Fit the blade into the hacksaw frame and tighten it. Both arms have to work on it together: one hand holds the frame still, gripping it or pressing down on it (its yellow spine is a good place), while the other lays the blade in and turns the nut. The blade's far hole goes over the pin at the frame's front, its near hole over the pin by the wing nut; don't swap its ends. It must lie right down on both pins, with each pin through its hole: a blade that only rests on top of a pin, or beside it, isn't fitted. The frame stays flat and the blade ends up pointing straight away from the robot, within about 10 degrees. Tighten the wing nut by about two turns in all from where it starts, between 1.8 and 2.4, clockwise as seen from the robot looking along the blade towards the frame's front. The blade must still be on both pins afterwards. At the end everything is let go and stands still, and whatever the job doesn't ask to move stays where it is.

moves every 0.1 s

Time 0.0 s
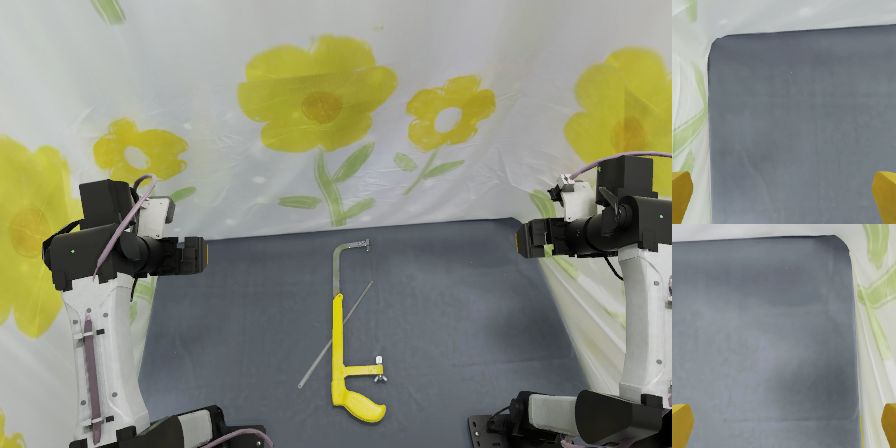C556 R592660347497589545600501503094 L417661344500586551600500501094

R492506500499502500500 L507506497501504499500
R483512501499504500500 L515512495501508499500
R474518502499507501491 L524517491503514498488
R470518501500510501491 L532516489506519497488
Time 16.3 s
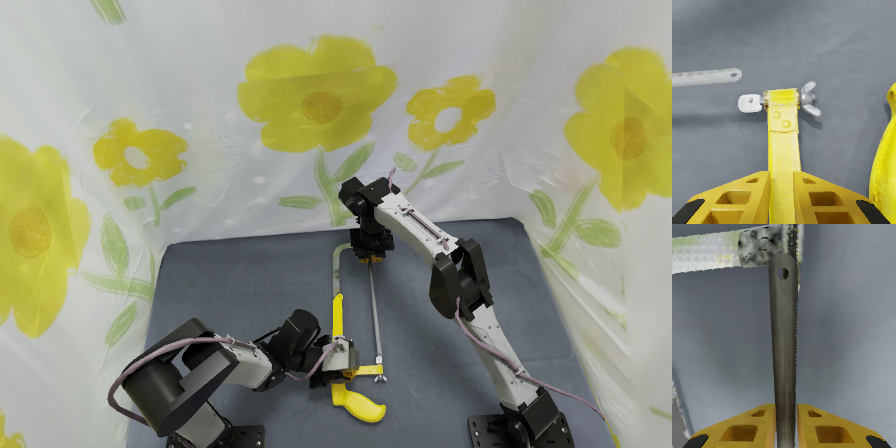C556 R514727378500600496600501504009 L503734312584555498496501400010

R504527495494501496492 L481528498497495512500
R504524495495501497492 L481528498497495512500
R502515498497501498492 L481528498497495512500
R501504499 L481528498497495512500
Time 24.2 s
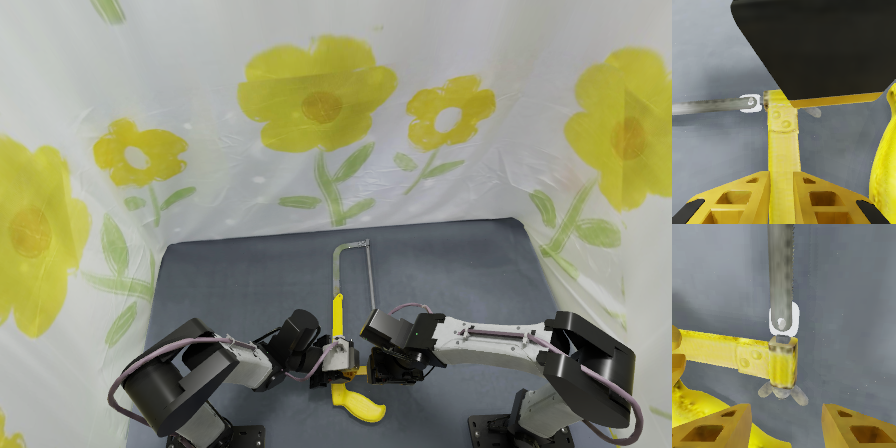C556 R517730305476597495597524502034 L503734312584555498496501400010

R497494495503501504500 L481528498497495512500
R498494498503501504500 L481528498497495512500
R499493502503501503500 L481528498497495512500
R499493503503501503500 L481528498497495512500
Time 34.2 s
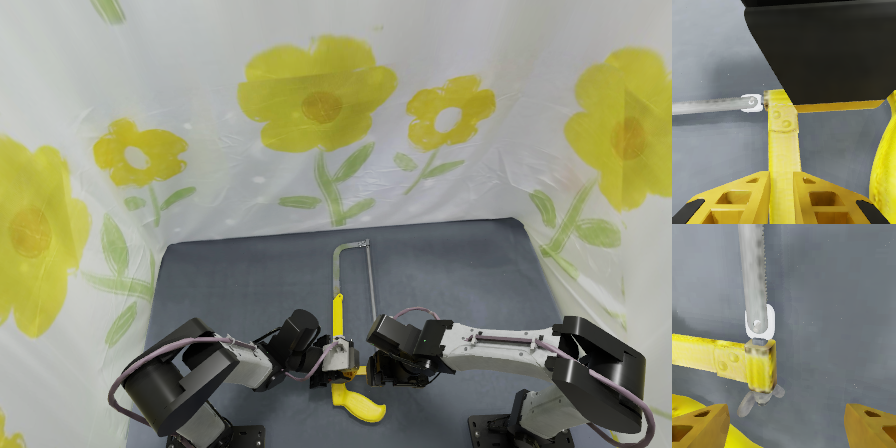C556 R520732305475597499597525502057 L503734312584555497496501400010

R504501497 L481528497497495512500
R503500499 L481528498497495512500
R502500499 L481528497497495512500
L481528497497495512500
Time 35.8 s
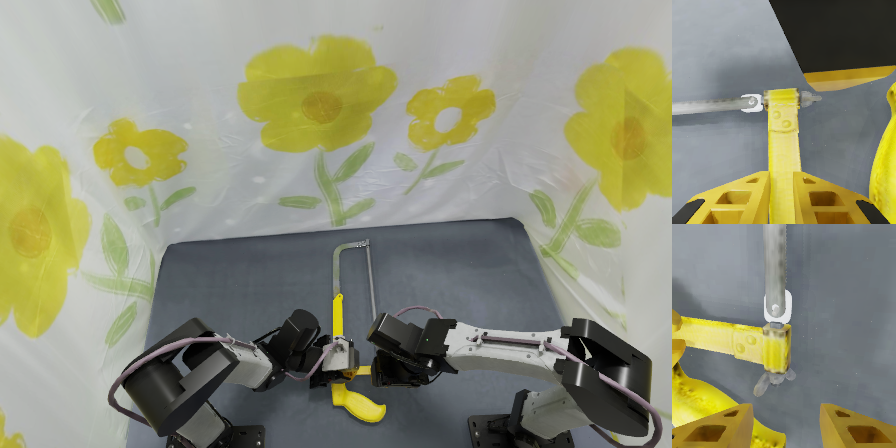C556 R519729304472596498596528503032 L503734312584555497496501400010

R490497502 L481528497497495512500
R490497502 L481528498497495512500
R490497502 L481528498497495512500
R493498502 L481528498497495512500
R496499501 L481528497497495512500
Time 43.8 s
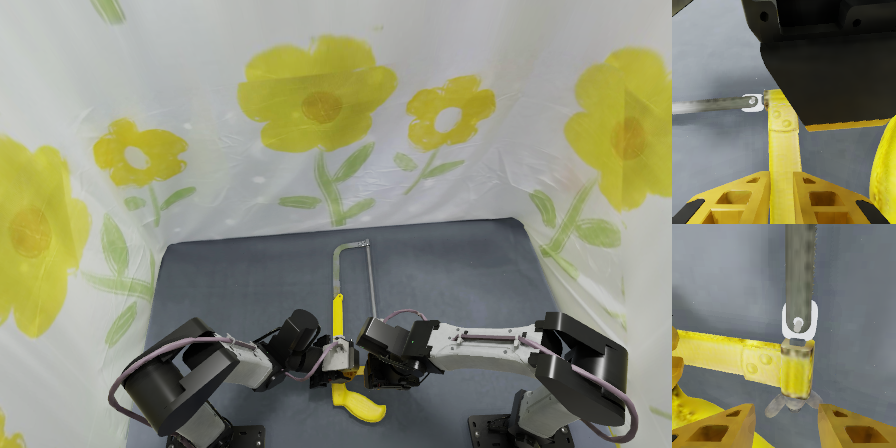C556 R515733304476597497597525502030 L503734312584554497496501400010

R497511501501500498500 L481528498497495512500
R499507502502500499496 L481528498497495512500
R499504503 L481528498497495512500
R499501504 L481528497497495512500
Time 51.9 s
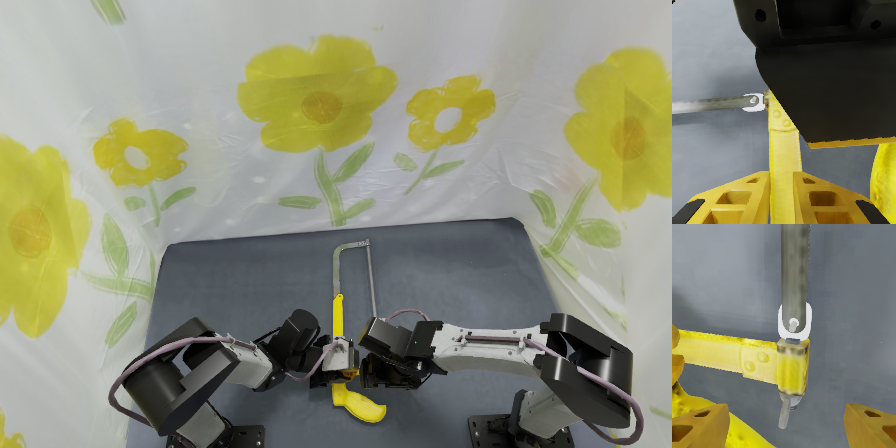C556 R516732304475597498597525502057 L503734312584554497496501400010

R519499500 L481528497497495512500
R514500499 L481528497497495512500
R510500500 L481528497497495512500
R510501499 L481528497497495512500
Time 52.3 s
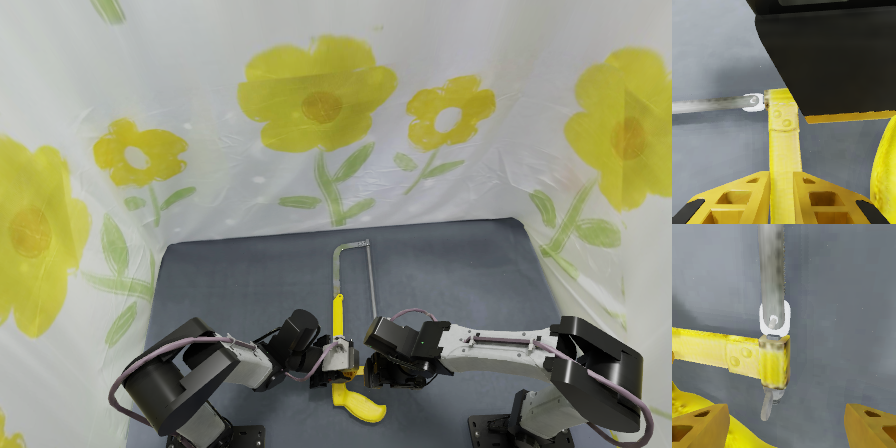C556 R518732304474597499597526502057 L503734312584554497496501400010

R510501499 L480528497497495512500
R510501499 L481528497497495512500
R509501499 L481528497497495512500
R507501499 L480528497497495512500
R505501499 L480528497497495512500
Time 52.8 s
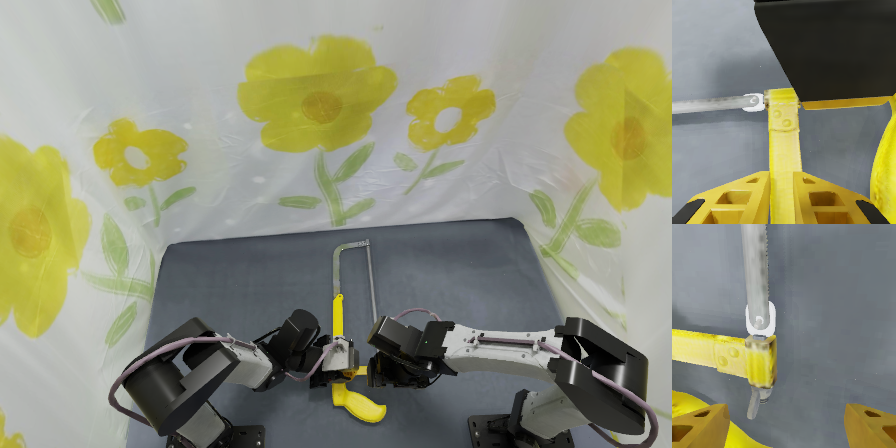C556 R520732305474597499597526502057 L503734312584554497496501400010

R503501499 L481528497497495512500
L481528497497495512500
L480528497497495512500
L481528497497495512500
L481528497497495512500
L480528497497495512500
L480528497497495512500
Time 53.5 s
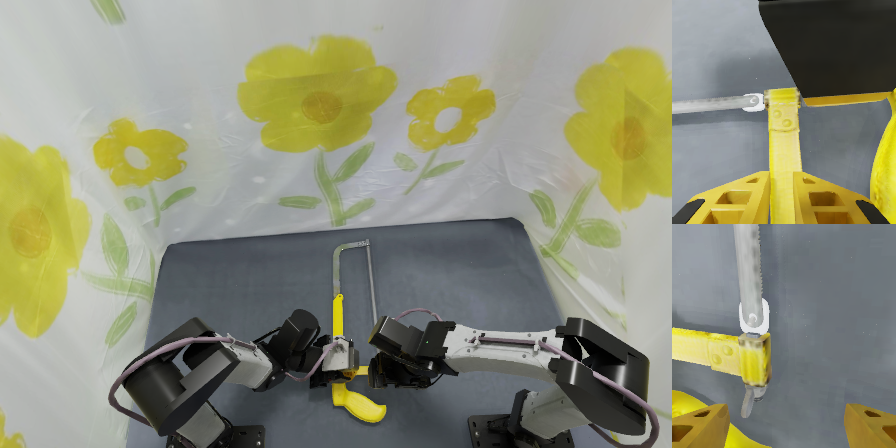C556 R520732304475597499597525503057 L503734312584554497496501400010

R500500500500500501460 L481528497497495512500
R500500500500500501460 L481528497497495512500
R501500500500500500472 L481528497497495512500
R503503501500500498490 L481528497497495512500
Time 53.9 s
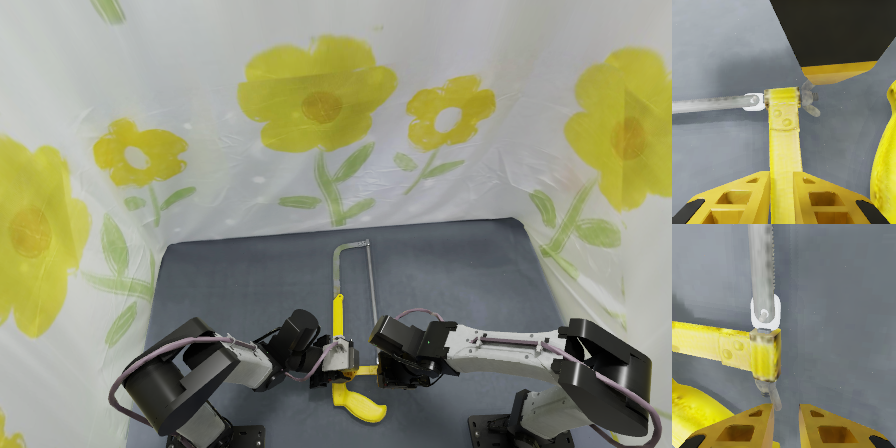C556 R520731304472596498596528503009 L503734312584554497496502400010

R502502501 L480528497497495512500
R502502502 L480528497497495512500
R501502502 L481528497497495512500
R500502502 L481528497497495512500
R501497501500500500509 L480528497497495512500
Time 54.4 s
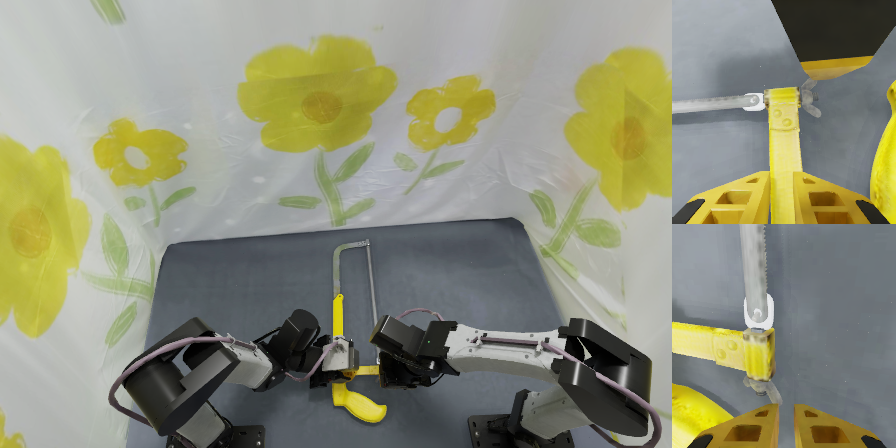C556 R520731304473596497596527503008 L503734312584554497496502400010

R502493501500500501509 L481528497497495512500
R501486501500500503527 L481528497497495512500
R497480502501500506523 L480528497497494512500
R494482502501500506511 L481528497497495512500
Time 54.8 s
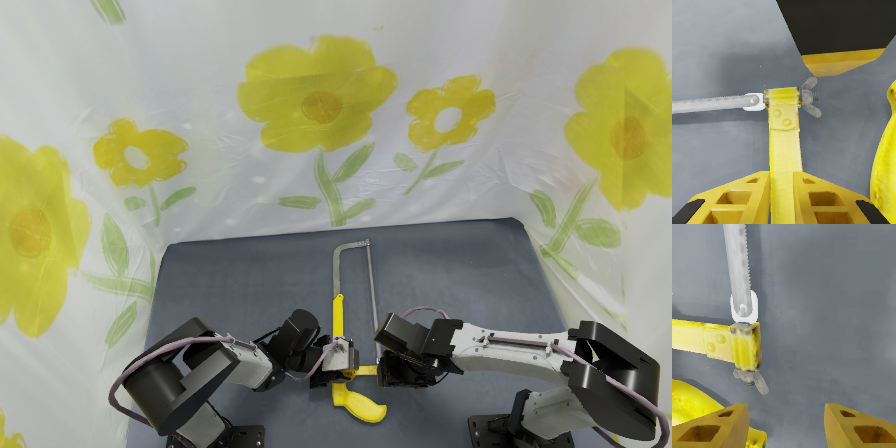C556 R522729304474597498597526502037 L503734312584554497496502400010

R493487501501500505500 L481528498497495512500
R493491500500499504500 L481528498497495512500
R493491500500499504500 L481528497497495512500
R493491500500499504500 L481528497497495512500
R493491500500500504500 L480528497497495512500
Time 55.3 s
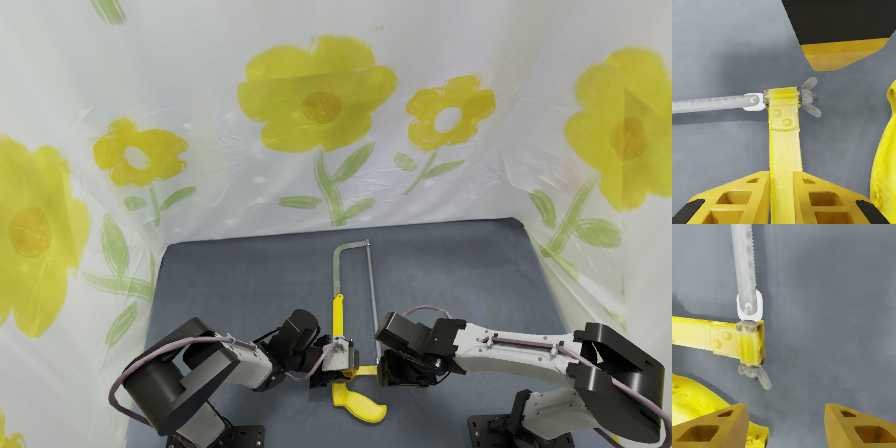C556 R522728304473596498596527502037 L503734312584554497496502400010

R493492500500500504500 L481528497497495512500
R494493500500500503500 L481528497497495512500
R495495500 L480528497497495512500
R495496501 L481528497497495512500
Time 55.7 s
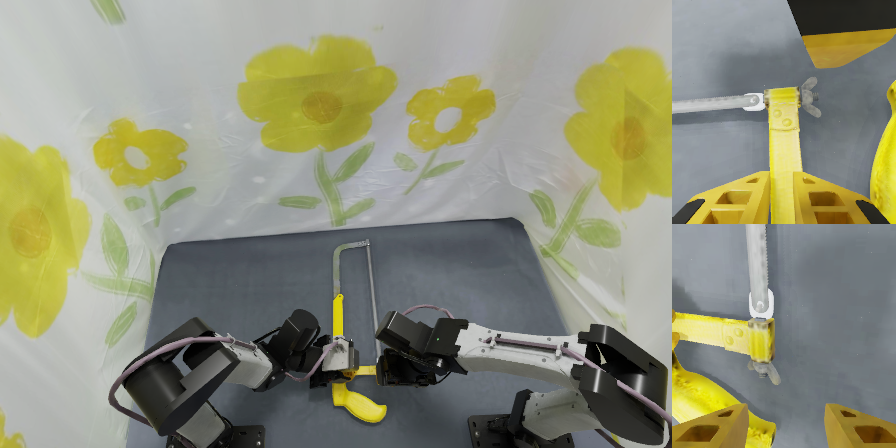C556 R521727304471596498596529503037 L503734312584554497496502400010

R497497501 L481528497497495512500
R498498500 L481528497497495512500
L480528497497495512500
L480528497497495512500
R503491500 L487521500497495512500
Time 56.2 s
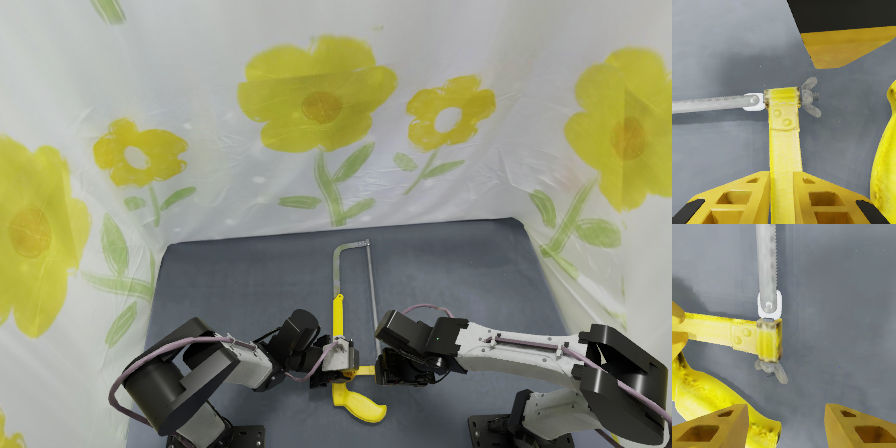C556 R521726304471596498596529503037 L503734312584555497496501400010

R506482500 L493514503497495512500
R515471502500500501506 L496505506497494512500
R522465504501500502506 L498496509499494510500
R529465505501499502510 L498485509501495507500
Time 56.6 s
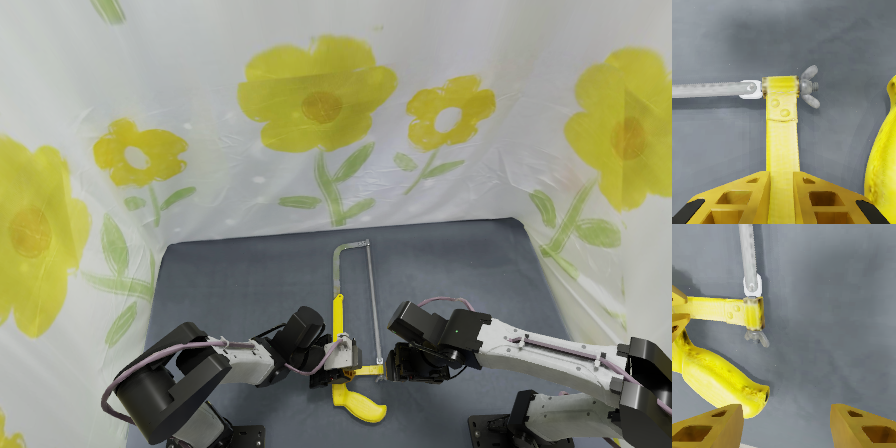C556 R528717304472596497596528500044 L501734311578563495498495400010

R530466504502498502507 L499475511502495504500
R531468504502497502510 L492460513504496500500
R531468504502496502508 L487446515506497497500
R519480504502496502500 L480445516507498496520
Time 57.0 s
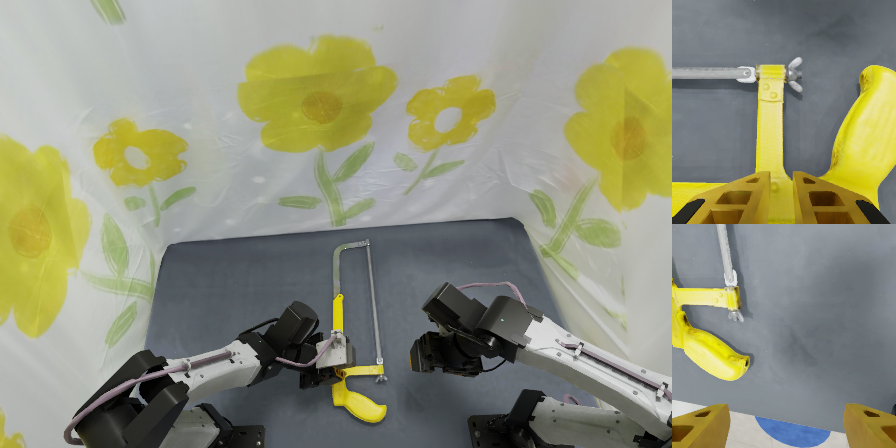C556 R540705305471596499596529498056 L495726310574568495501492400016

R506491503501495502500 L480450516508499495520
R500500500500495500500 L482459513507500495509
R500503499499497499500 L490469511507501495500
R500503500 L492471511507501495517
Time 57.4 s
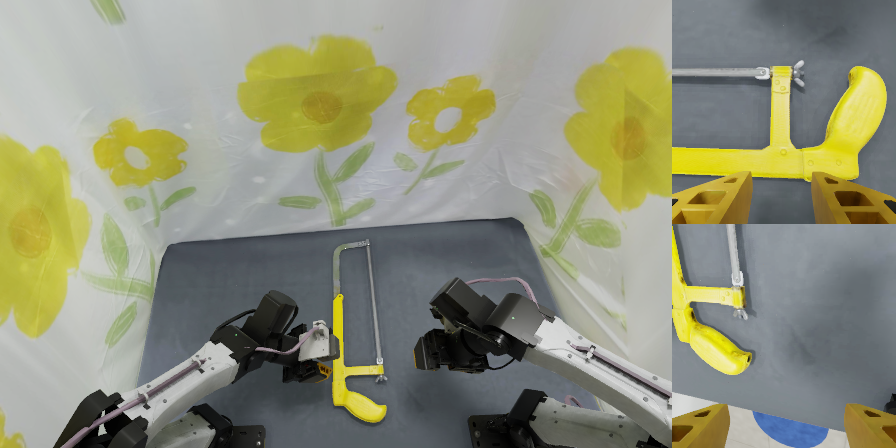C556 R540703305469595499595531501056 L489718311575566497502494400034

R500503500 L491473509505501496517
R500503500 L491473510505500497508
L493474510506500496500
L495476510506500496500
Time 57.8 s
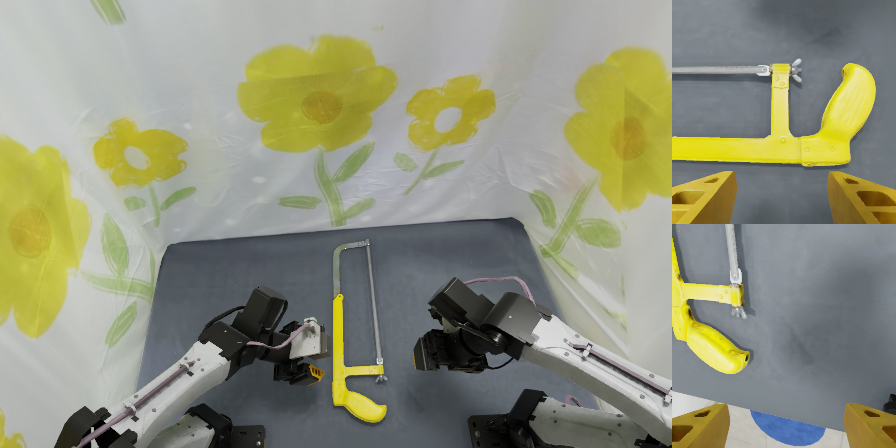C556 R540704305470595498595530502056 L485714311575566497501494400047

L495478509505500497500
L496478509504500497500
L495479510505499497500
L495479510505499497500
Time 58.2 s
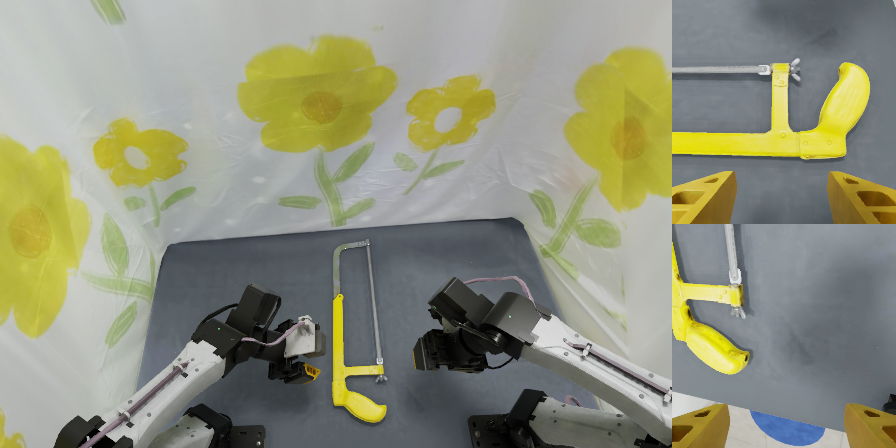C556 R540704305470595498595530502056 L483712311575566497501494400047

L496481509505499497500
L499482509504500497500
L500484508504499498500
L501485509504499498500
